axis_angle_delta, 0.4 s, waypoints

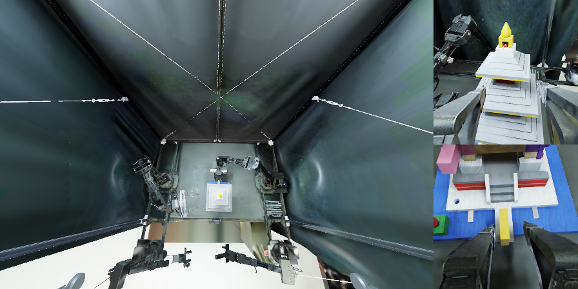R 6 -12 51, -81 3 -58, 3 100 1, 30. L -166 119 382, 18 -98 -4, -98 -18 4, 60. Camera -180 15 1234, 43 -1 -90, 1 -100 1

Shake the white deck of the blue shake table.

right position: -0.4 -0.6 -0.6; rotation: -0.75 0.45 0.48 1.2; gripper: 0.0
left position: 0.0 0.0 0.0; rotation: -0.28 0.96 0.07 0.1
